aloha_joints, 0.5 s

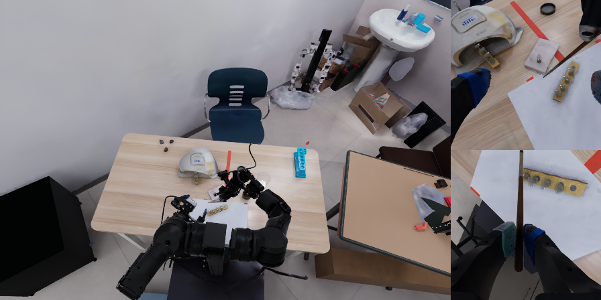R joints 50 18 -63 72 77 -8 -82, 252 21 143, -27 39 -88, 53 -71 -47, 6. L joints 52 -32 -3 128 -12 -9 7, 205 128 195, 81 -39 -44, -49 -86 -13, 94. Camera -160 -11 1254, 53 3 -85, 11 -99 3
[0.899, -0.567, -0.052, 2.233, -0.204, -0.153, 0.117, 1.00, 0.874, 0.314, -1.098, 1.261, 1.347, -0.141, -1.434, 0.07]

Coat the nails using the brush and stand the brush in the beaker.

[0.899, -0.567, -0.052, 2.233, -0.204, -0.153, 0.117, 1.00, 0.810, 0.345, -1.114, 1.301, 1.321, -0.129, -1.388, 0.00]
